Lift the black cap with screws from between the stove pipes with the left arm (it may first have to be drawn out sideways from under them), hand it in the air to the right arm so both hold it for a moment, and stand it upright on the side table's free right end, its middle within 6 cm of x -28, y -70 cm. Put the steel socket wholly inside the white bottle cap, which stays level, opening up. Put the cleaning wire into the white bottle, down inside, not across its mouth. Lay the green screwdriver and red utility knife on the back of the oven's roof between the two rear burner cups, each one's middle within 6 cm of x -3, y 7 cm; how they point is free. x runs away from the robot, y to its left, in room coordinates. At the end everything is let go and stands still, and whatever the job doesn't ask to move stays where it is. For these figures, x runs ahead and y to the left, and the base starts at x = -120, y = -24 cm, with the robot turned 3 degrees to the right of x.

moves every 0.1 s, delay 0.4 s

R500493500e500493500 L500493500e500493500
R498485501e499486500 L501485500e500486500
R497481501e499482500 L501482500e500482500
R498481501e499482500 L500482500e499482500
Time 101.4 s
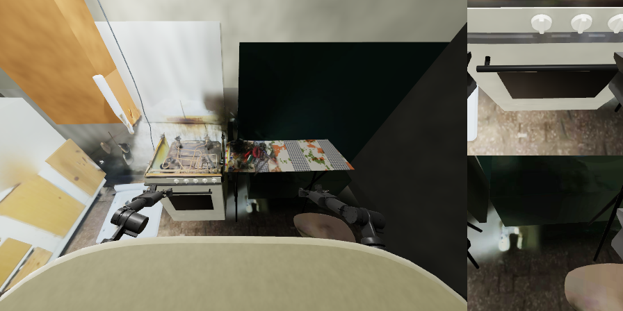C547 R605699370501570572600501498079e605638237 L400699371502569573600498499078e392639237 E500547

R499482500e499482500 L500482499e499482500
R499482500e500482500 L501482500e500482500
R498481501e500482500 L501482500e500483500
R498481501e499483500 L500481500e500483500
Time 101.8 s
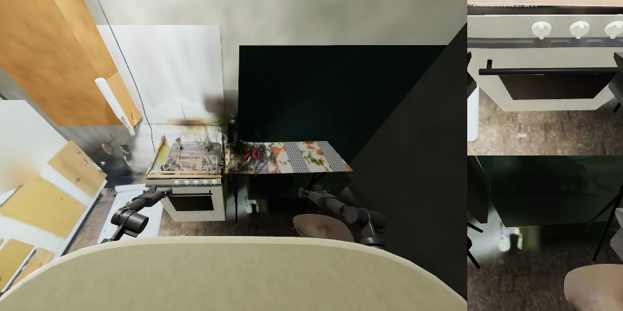C547 R607697370500570571600501499079e608637237 L402697370501569573600498500078e395638235 E500547

R499485500e499485500 L500485500e500485500
R498492500e500492500 L501492500e500492500
R498497500e500498500 L501497500e500498500
R499498501e499500500 Le499500500
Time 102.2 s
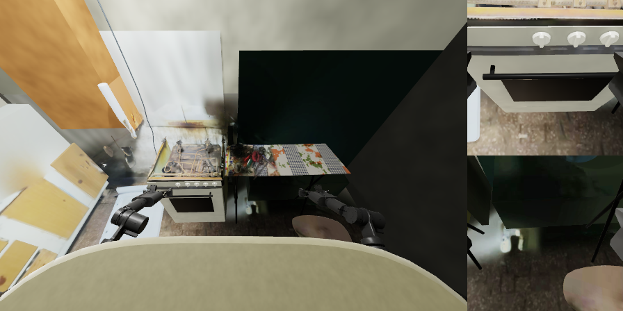C547 R603697372501570571600501498079e603638238 L399696373502569573600498499078e391638239 E500547

R499498501e499500501 Le500500500
R498499501e500500500 Le500500500
R498499500
hold
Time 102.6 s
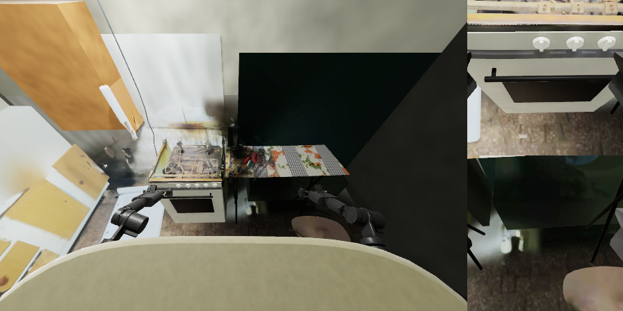C547 R605699375500570571600501499079e606639242 L401699374501569573600498500078e394639240 E500547

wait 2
L498500499e500499500
L493503496499500502500e499499499
L486508493497500503500e498499499
L480512489495501504500e498499499
L474515485494501506500e498499498
L469517480493501507500e497499497
L464519476491502507500e496498496
L461521472490502507500e496498496
L460521468489502507500e496498495
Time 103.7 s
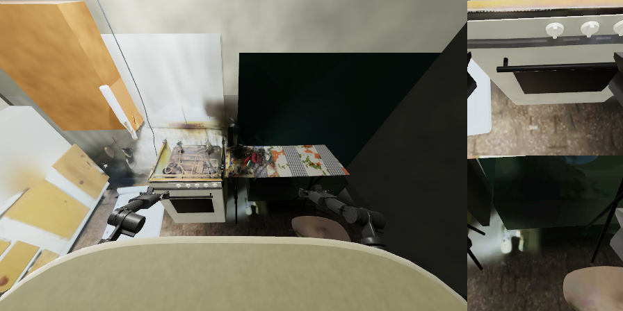C547 R605699375500570571600501499079e606639242 L393704370497573568600505499078e393639239 E500547

L459521464488503506500e495498495
L460521459488505506500e495498494
L460520455488505505500e496498493
L462518453487505504500e495498494
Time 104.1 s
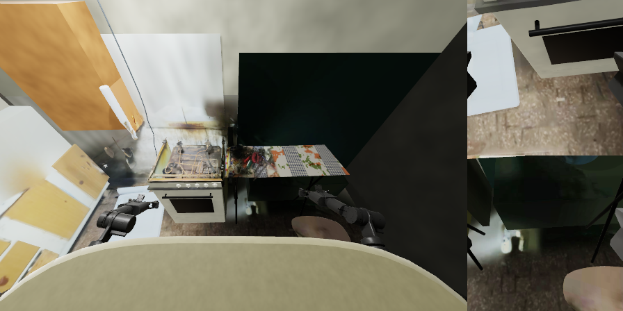C547 R605699375500570571600501499079e606639242 L376713358490582557598516493078e392639238 E500547

L465515451487507503500e495497494
L470513450488508501500e495497494
L473511449488508500500e495497494
L477509450489509499500e495497494
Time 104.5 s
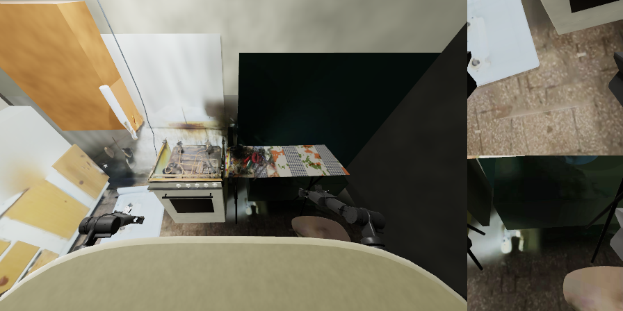C547 R605699375500570571600501499079e606639242 L359722339488590541596522481078e390638235 E500547

L482506452490509497500e496497494
L485503454492509496500e496497494
L489500457494510496500e497497493
L493498459495511495500e497497494
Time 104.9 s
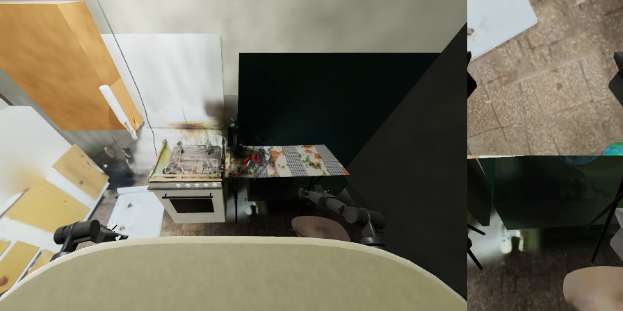C547 R605699375500570571600501499079e606639242 L347728316491596526591518463078e388637232 E500547

L495497462496510494500e496497495
L498495467498510494500e497497495
L500493471499510494500e498498495
L502491475501510494500e497498496
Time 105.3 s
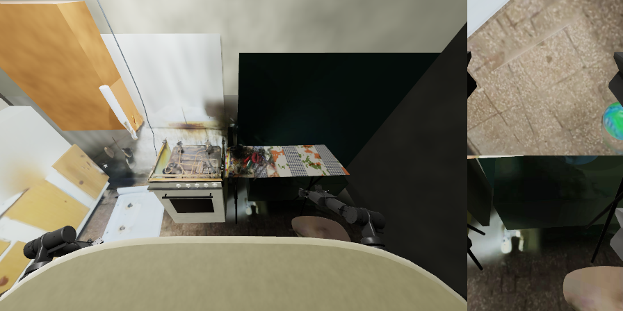C547 R605699375500570571600501499079e606639242 L342729297501599516584508447078e386636229 E500547

L503491478502510494500e498498496
L503491481502509495500e498498496
L503490484503508496500e498498496
L504490488504507496500e499498497
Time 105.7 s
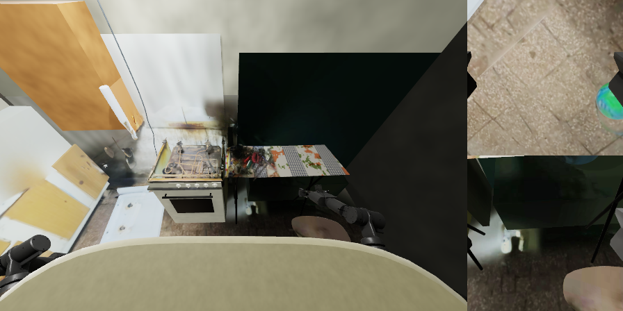C547 R612699373500570571600501499079e613640240 L349726282512598514574500433078e392636226 E500547

L504491490504506496500e498498498
L502493492503506497500e498498498
L502494494502505498500e499499499
L502495496502503499500e500499499
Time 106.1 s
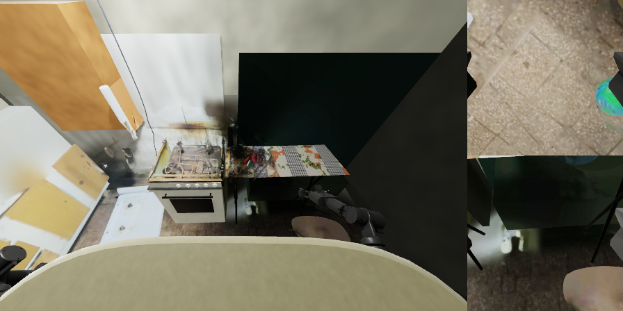C547 R612699373500570571600501499079e613640240 L350723275521597516565499424078e391635224 E500547

L501497498e501499499
Le500499500
hold
hold
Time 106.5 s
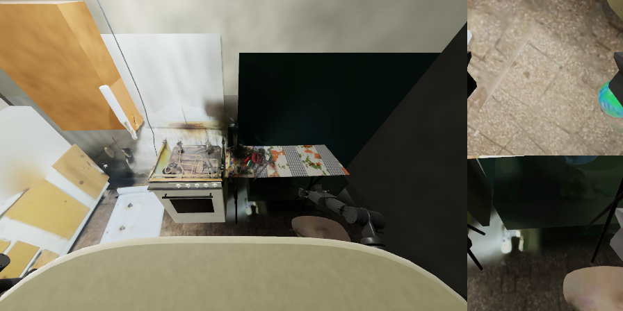C547 R612699373500570571600501499079e613640240 L351720272525595518559500419078e390635223 E500547

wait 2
B505502496
B510503493
B514504490
B517505489
B518506488
B518506488
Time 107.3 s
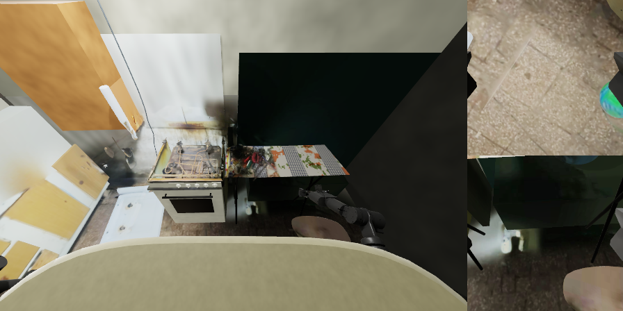C547 R612699374500570571600501499079e613640240 L351720272525595518559500419078e390635225 E500547

B518506488
B519506488
B519506487
B519506487
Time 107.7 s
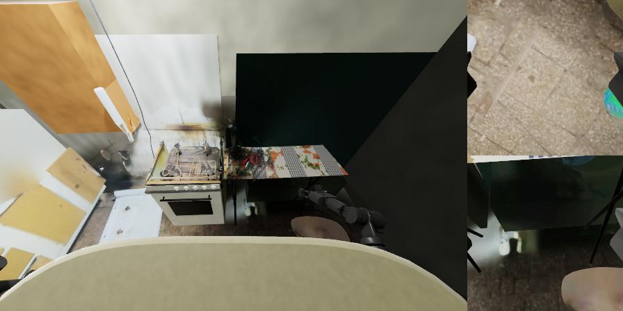C547 R607700371501570571600501498079e607640237 L345721271525595518558500419078e384636223 E500547

B518506487
B518506487
B518506488
B518506488
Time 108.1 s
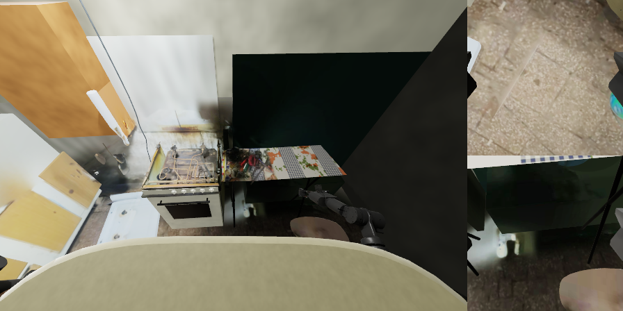C547 R607698372501570571600501498079e607638239 L345719273525595518558500419078e384633224 E500547

B518506488
B518506488
B518506487
B519506487
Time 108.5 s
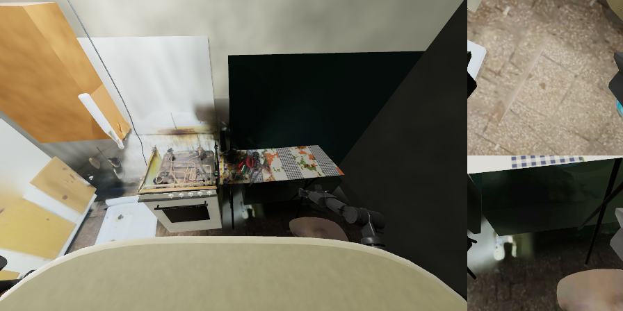C547 R607695372501570571600501498079e606635238 L344715273525595518558500418078e384630224 E500547

B519506487
B519506487
B518506488
B518506488
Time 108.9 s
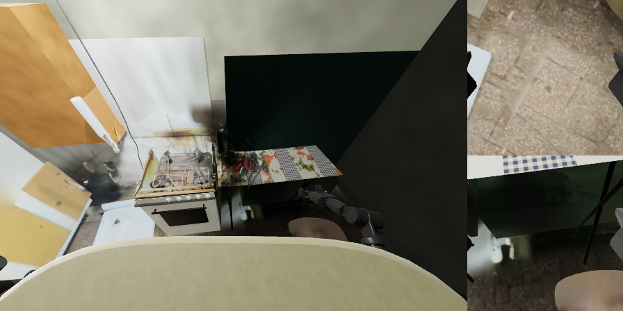C547 R607699371501570571600501498079e607639237 L345720272525595518558500418078e384635223 E500547

B518506488
B518506487
B518506487
B518506487
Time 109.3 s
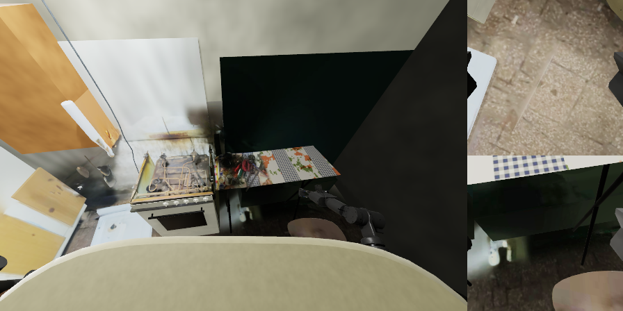C547 R605702372500570571600501499079e605643239 L343723271525595518559500419078e383638223 E500547

B518506487
B518506488
B518506488
B518506488
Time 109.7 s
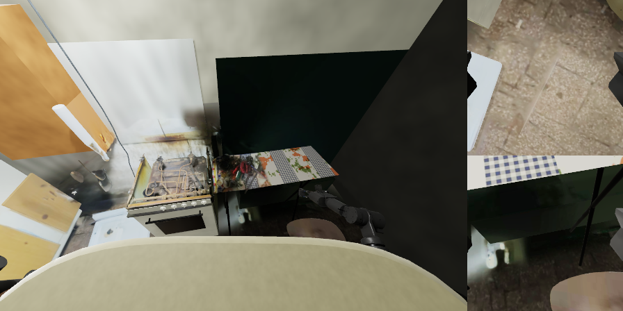C546 R607698373501570571600501498079e608638240 L346719273525595518558500419078e385633224 E500547

B518506488
B518506487
B519506487
B519506487
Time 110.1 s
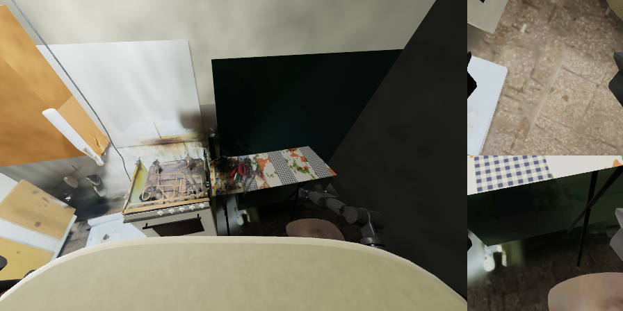C547 R607699370501570571600501497079e606640237 L344720273525595518558500418078e383635224 E500547

B519506487
B518506488
B518506488
B518506488
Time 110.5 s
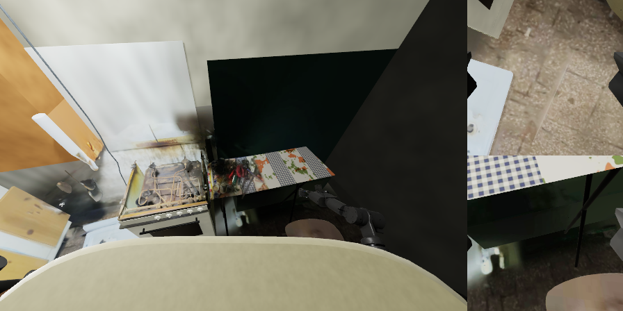C547 R604700368500570571600501499079e604640235 L342720268525595518559500419078e382635219 E500547

B518506488
B518506487
B518506487
B518506487
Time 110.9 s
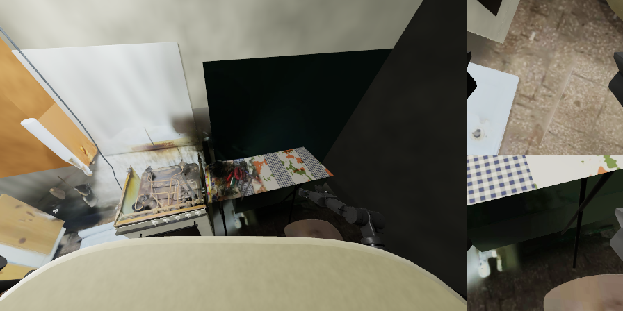C547 R608700373500570571600501499079e608640240 L346721272525595518559500419078e386635224 E500547

B518506487
B518507488
B518507487
B518507487
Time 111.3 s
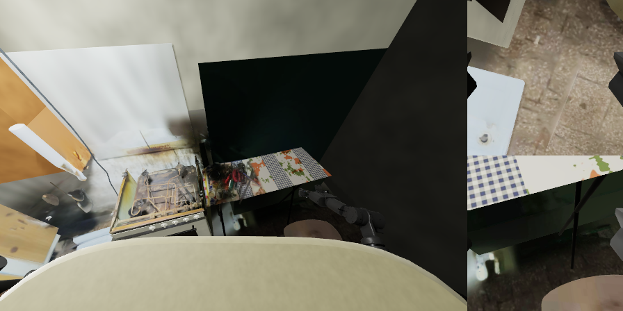C547 R607699370501570571600501497079e605639237 L344720274525595517557500418078e383635224 E500547

B518506488
B518506487
B518506487
B518506488
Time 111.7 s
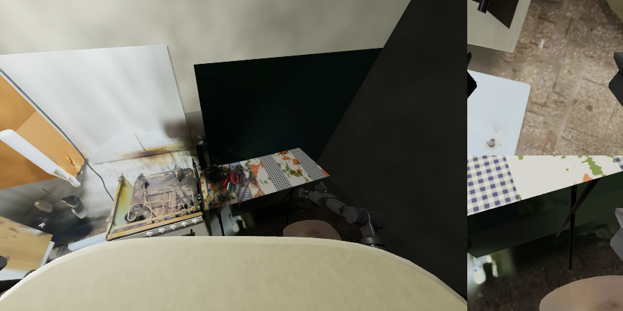C547 R606700369501570571600501498079e607640236 L344721270525595518558500419078e384636221 E500547

B518506488
B518506488
B518506488
B518506487
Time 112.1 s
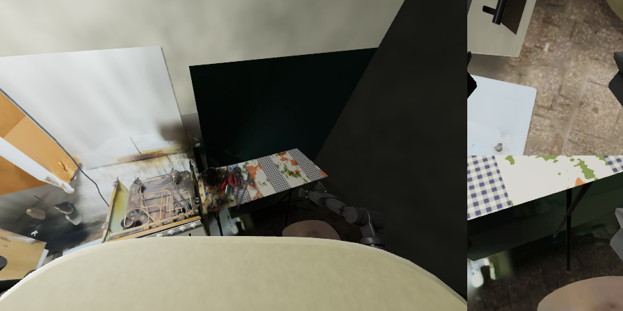C547 R606699371500570571600501499079e608639238 L346720269525595518559500419078e385634220 E500547

B519506487
B519506487
B519506487
B518506488
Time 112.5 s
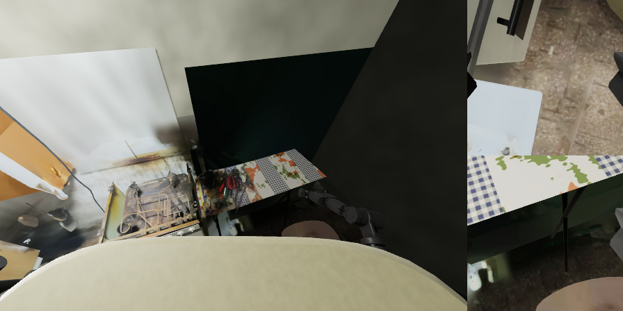C547 R605699371501570571600501498079e605639238 L343720272525595518558500419078e382634223 E500547

B518506488
B518505487
B518505488
B518505487
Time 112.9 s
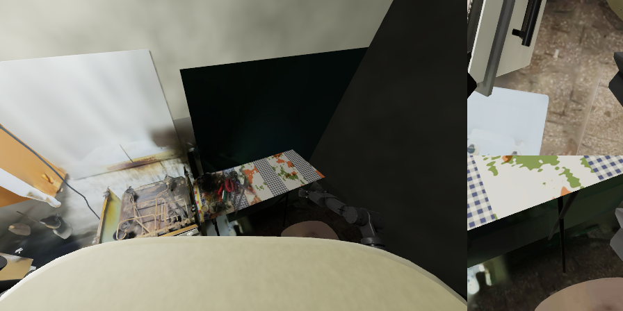C546 R607694377501570571600501498079e607634244 L345715277525595518558500419078e385629228 E500547

B519505487
B519505488
B519505488
B519505487
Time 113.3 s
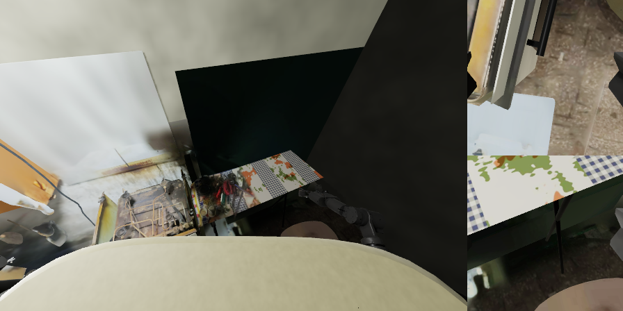C547 R606700370501570571600501497079e605640237 L344721273525595518557500418078e382635224 E500547

B518505487
B518505487
B518504487
B519504488
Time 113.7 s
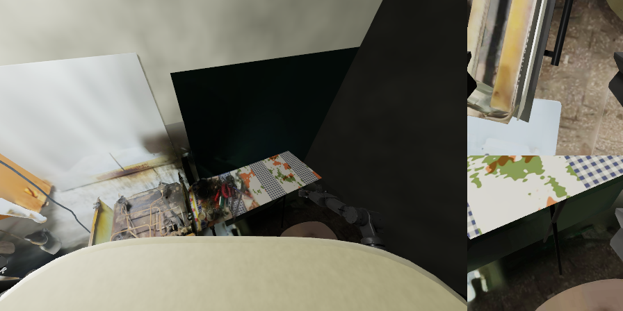C547 R606702370501570571600501498079e605642237 L343723272525595518558500418078e382637223 E500547

B519504488
B519505488
B519505487
B519505487
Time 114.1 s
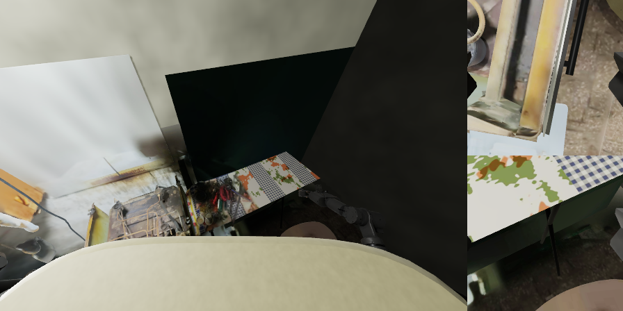C547 R604699375501570571600501498079e604639242 L342720276525595518558500419078e382634227 E500547

B519505487
B519505487
B518505488
B518505488
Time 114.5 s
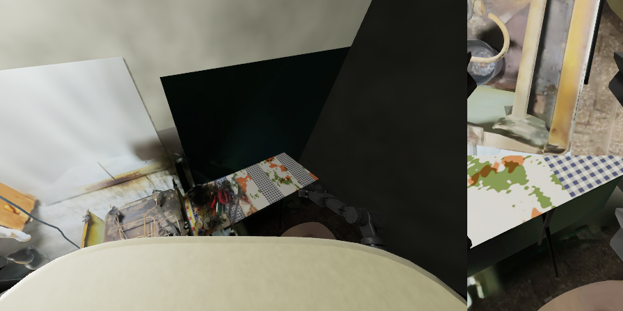C547 R606700371501570571600501498079e607640237 L345720271525595518558500419078e384635222 E500547

B518505488
B518505487
B519505487
B519505487
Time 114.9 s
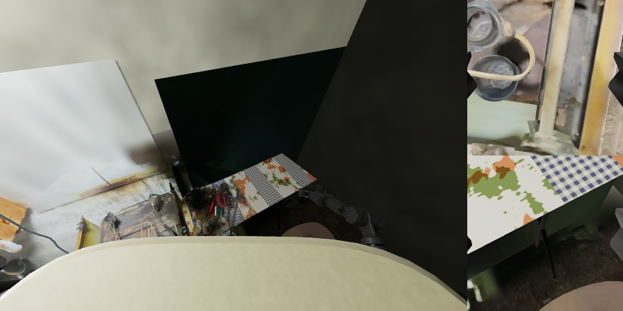C547 R602699374501570571600501497079e601639240 L340720277525595518557500418078e378634228 E500547

B519505487
B519505487
B519505488
B514503491
